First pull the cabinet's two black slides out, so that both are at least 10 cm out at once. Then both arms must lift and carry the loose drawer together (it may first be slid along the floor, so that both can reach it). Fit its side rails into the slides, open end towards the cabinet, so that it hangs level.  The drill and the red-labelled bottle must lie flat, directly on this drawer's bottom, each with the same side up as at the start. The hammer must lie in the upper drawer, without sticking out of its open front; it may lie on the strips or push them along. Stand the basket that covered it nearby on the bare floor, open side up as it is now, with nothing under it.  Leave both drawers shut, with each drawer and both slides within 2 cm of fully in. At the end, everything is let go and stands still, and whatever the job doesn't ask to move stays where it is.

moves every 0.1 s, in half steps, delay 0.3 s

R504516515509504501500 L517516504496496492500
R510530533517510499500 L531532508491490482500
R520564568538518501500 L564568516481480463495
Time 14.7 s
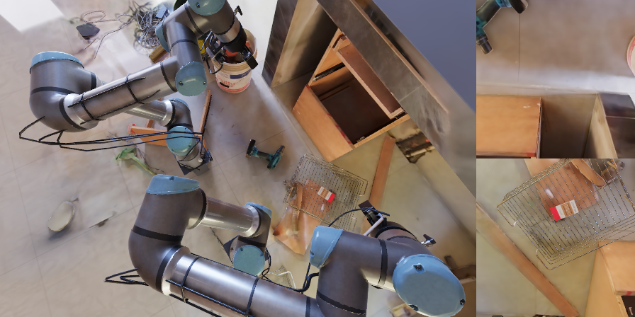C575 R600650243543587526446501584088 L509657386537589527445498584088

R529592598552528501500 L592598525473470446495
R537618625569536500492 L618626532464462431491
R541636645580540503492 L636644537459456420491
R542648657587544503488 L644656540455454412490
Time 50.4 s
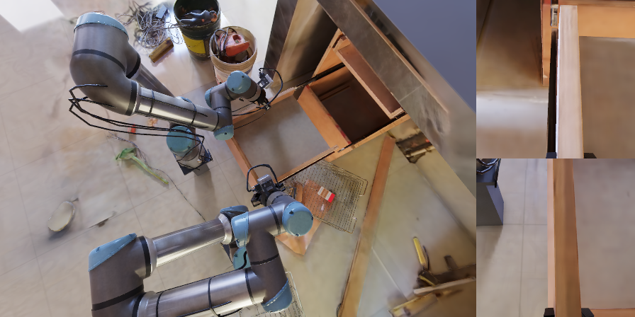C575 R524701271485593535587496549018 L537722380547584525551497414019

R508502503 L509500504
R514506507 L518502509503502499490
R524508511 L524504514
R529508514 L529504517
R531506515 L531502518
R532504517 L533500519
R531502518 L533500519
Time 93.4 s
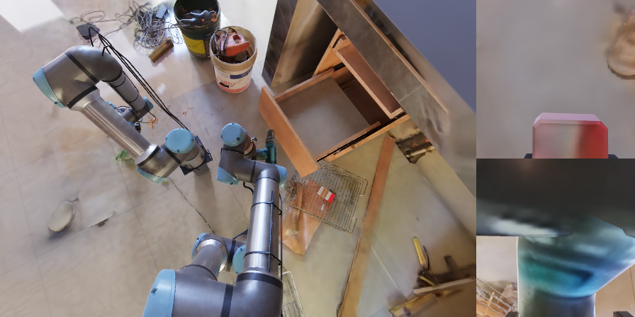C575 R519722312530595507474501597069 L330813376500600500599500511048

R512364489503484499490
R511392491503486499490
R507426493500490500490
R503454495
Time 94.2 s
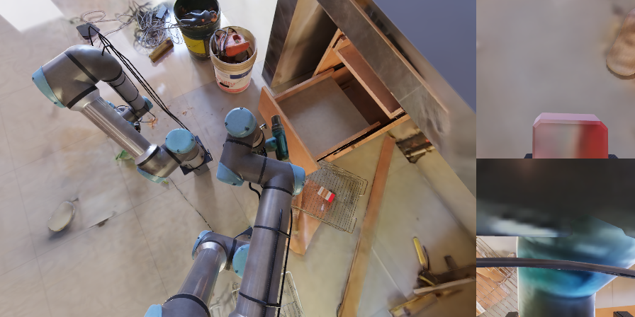C575 R523691310529595511460501592069 L330812376500600500599500511048

R500494500
R500496500
hold
hold
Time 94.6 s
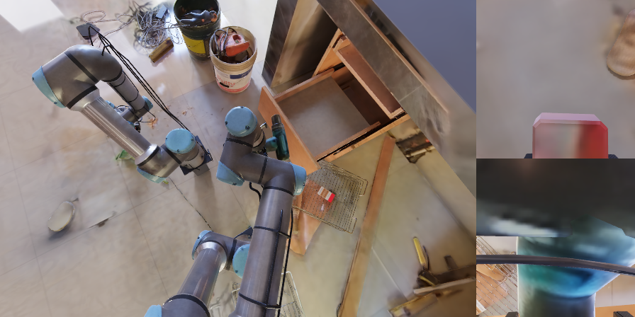C575 R523690310529595511460501592069 L330812376500600500599500511048

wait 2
R513492509 L508482510500506500490
R528482516503502499490 L518464519500514500490
R556468532 L537426541500528500490
R578458545 L554392560502540501490
R608460557 L567364576502550501490
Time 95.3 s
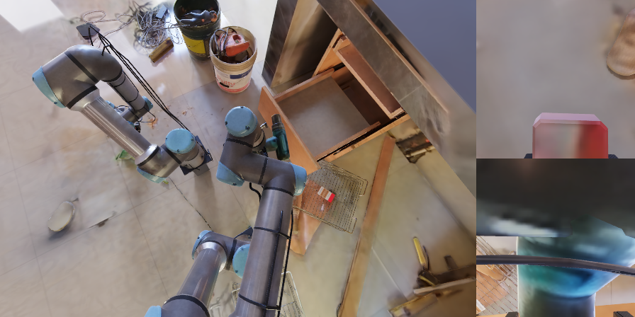C575 R523689310529595512460501592069 L331812376500600500599500511048

R629466569 L578346585500558500490
R649478575 L585336590500562500490
R661488580 L590330593500566500490
R667494584 L598332591500566500490
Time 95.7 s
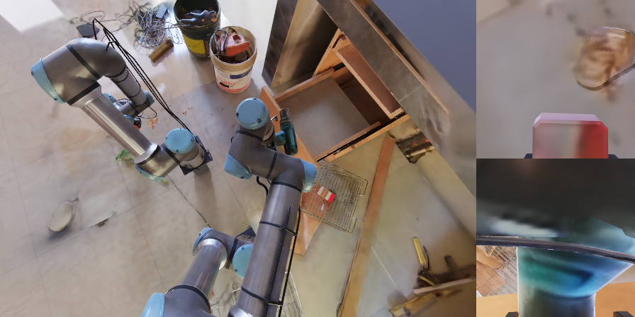C575 R532684315529595513461500592069 L336801382500600500600500496048

R672498585 L603336590500566500490
R673502586 L613344587500566500490
R675502587 L621350585500568500490
R675504587 L631360582500568500490
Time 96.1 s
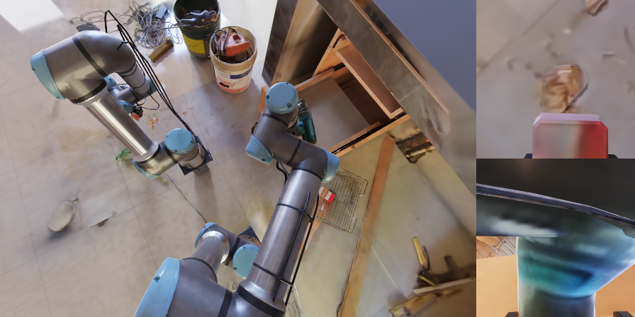C575 R550682324529595512461500592069 L346781394500600500595500470048

R675504587 L639366580500568500490
R667512582 L648376577500568500490
R660520577 L654380576500566500490
R631542563 L661388573500566500490
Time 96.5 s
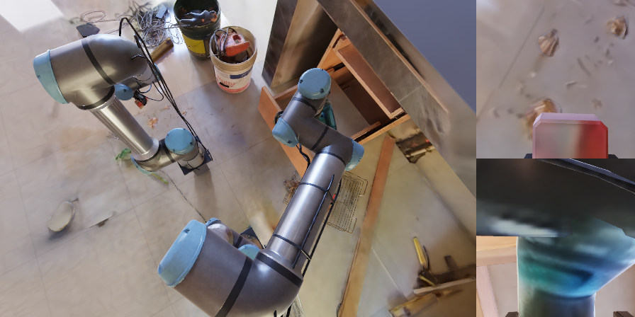C575 R571682334529595512461500592069 L360762404500600500583500445048

R606560551 L666392572500566500490
R571586535 L674398567500566500490
R545608523 L679402566502568501490
R523626513 L686408563502568501490
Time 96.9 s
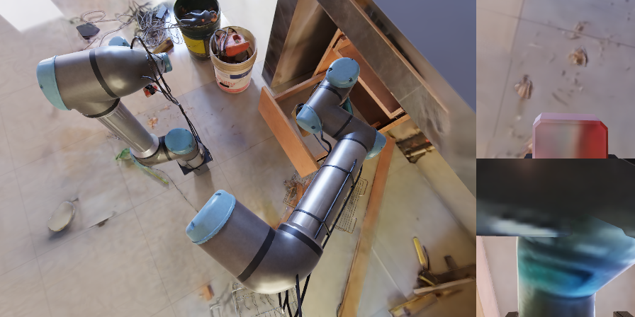C575 R590685343529595512461500592069 L378748414500600500565500424048

R508642506 L688412560502568501490
R502642501 L692416555500566500490
R498640499 L694418552500566500490
R497618498 L695422543500566500490
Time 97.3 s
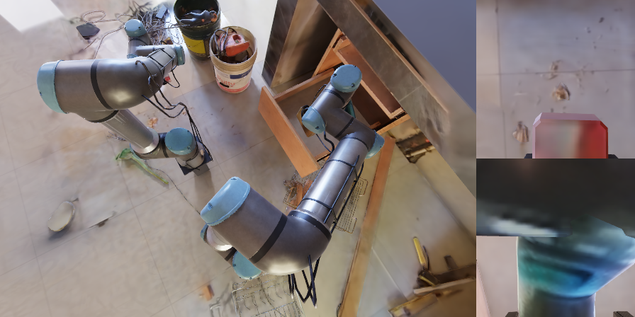C575 R597696347529595513461500592069 L400736422500600500541500409048

R497596498 L697424539500566500490
R497574498 L698428530500568500490
R497558498 L700430524500568500490
R498546499 L701432516500568500490
